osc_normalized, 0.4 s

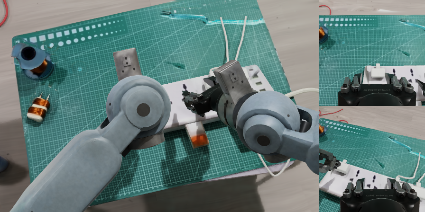R 458 -76 101, 53 21 -82, 35 -94 -2, 51. L 465 52 101, 37 0 -93, 2 -100 0, 53. Camera 137 65 1088, 29 -6 -96, -20 -98 0

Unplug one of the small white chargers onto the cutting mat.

[0.015, 0.077, -0.028, -0.001, -0.034, 0.091, 0.04, 0.038, -0.052, -0.030, 0.009, 0.014, 0.001, -0.03]
